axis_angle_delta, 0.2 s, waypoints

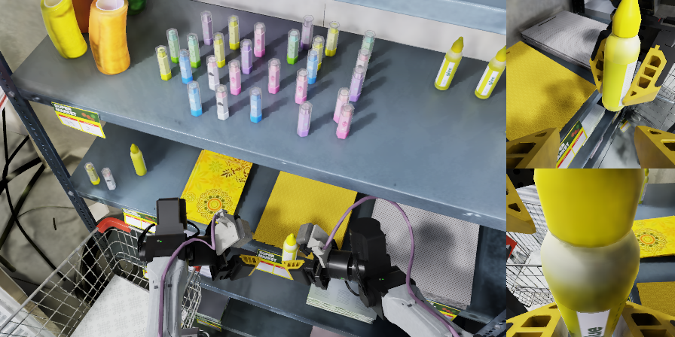R 228 59 167, 10 93 -35, 99 -12 -2, 28. L 214 136 202, 44 -81 -38, -88 -48 1, 51. Camera -223 32 1124, 56 13 -82, 23 -97 0

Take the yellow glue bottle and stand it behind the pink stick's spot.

right position: 0.0 0.0 0.0; rotation: 0.43 0.27 0.86 0.1; gripper: 1.8
left position: -1.2 -1.8 1.8; rotation: -0.43 -0.09 -0.90 4.7; gripper: 5.2
